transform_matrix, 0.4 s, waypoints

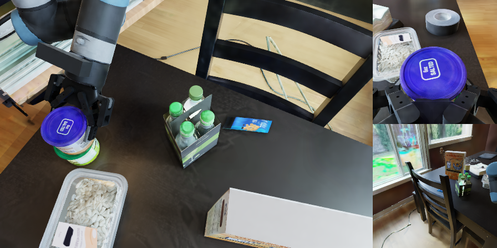R 399 -252 120, 19 -76 -62, -97 -24 0, 78. Camera 712 -258 576, -27 34 -90, 76 65 1
matrix: 0.154 -0.970 0.188 0.399 -0.602 -0.243 -0.760 -0.252 0.783 0.004 -0.622 0.120; gripper: 0.078

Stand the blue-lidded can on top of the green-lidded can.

matrix: 0.154 -0.970 0.188 0.386 -0.600 -0.243 -0.762 -0.264 0.785 0.004 -0.619 0.099; gripper: 0.038
